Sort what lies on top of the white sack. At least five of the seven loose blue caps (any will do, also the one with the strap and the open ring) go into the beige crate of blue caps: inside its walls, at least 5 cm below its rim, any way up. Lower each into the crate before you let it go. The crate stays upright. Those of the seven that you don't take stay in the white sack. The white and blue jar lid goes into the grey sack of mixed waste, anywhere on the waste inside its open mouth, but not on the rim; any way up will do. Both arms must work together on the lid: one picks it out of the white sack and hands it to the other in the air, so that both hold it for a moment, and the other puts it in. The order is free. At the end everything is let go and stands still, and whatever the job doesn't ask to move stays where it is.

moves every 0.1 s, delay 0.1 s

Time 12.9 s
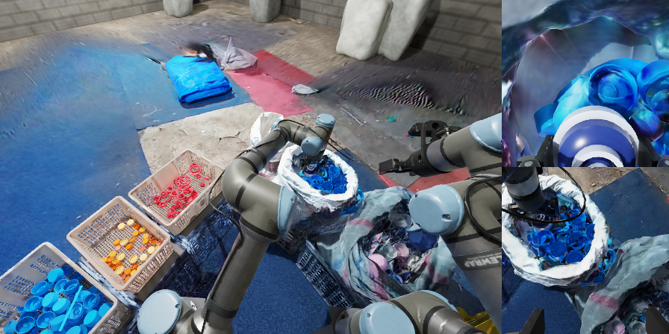C548 R614631360503588548600500495088 L579715432500600500599500511072

hold
R499503505499496500500 L500491501
R498506509497493499500 L500483501
R495513522494482499500 L500462500501500499490
R492518532492475499500 L500447500502500498490
R490524541492467500500 L503441498502500493490
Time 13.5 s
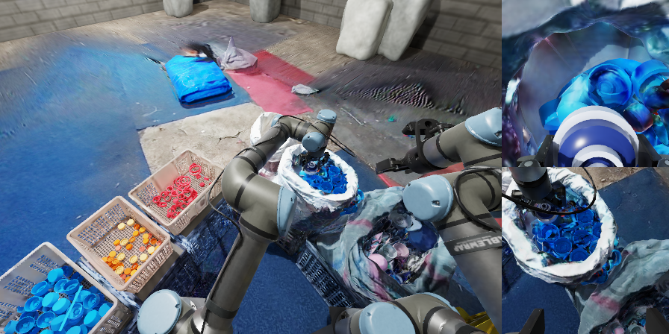C548 R613634365497590544600499509088 L579706432500600500599499511072

R489526543493466501500 L505447497502500488490
R489526544495464502500 L509463493503500477490
R489526544495464503500 L513474490504500470490
R489526544497464504500 L515484487504500464490
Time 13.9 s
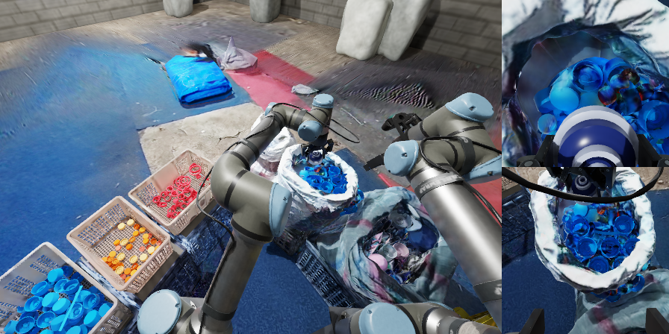C548 R609643380479593531587503550088 L581689431520598504597480511072

R490526544498464506500 L516486487504501463490
R490527544501464507500 L516488487504501462490
R490526544502465509500 L516488487504501461490
R489527544504465510500 L515488487503500463490
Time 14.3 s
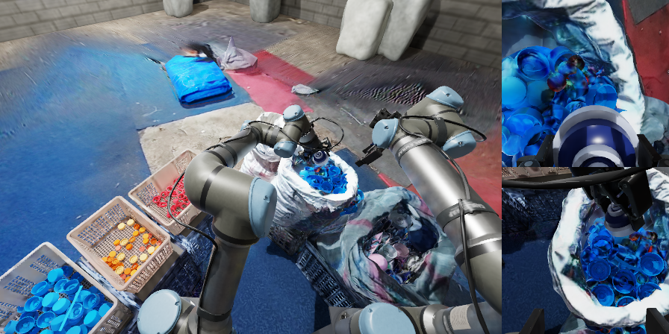C548 R605652396462591516556509583088 L587684426562578508578438508072

R490526544505466511500 L514489487503500464490
R490526542506467512500 L512491489502500471490
R491524541507469512500 L509496491502500476490
R492520535507475512500 L506498494501500485490
